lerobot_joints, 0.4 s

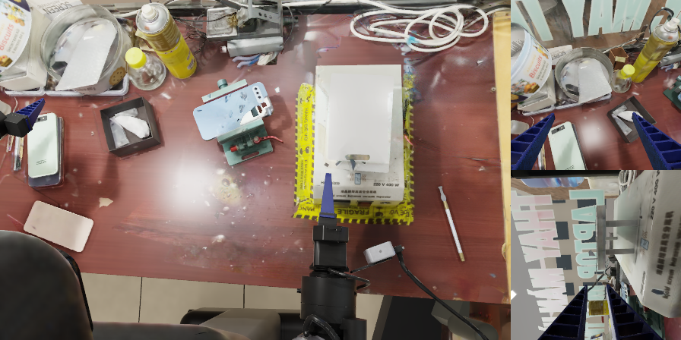R joints 18 -42 52 -104 -71 -65 -49, 284 -239 164, 99 -11 1, 1 0 -100, 27. L joints -3 28 22 -125 46 75 101, 433 317 238, 76 -21 -61, -26 -97 2, 103. Camera 134 -203 883, 23 12 -97, 1 -99 -13
{"right_j1.pos": 18.0, "right_j2.pos": -41.7, "right_j3.pos": 52.3, "right_j4.pos": -104.4, "right_j5.pos": -70.8, "right_j6.pos": -65.0, "right_j7.pos": -49.1, "right_grip.pos": 26, "left_j1.pos": -2.6, "left_j2.pos": 28.4, "left_j3.pos": 22.5, "left_j4.pos": -125.2, "left_j5.pos": 46.3, "left_j6.pos": 74.7, "left_j7.pos": 101.0, "left_grip.pos": 100}

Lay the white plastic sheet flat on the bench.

{"right_j1.pos": 15.3, "right_j2.pos": -41.3, "right_j3.pos": 50.5, "right_j4.pos": -103.9, "right_j5.pos": -73.5, "right_j6.pos": -62.4, "right_j7.pos": -49.8, "right_grip.pos": 21, "left_j1.pos": -2.6, "left_j2.pos": 28.4, "left_j3.pos": 22.5, "left_j4.pos": -125.2, "left_j5.pos": 46.3, "left_j6.pos": 74.7, "left_j7.pos": 101.0, "left_grip.pos": 100}
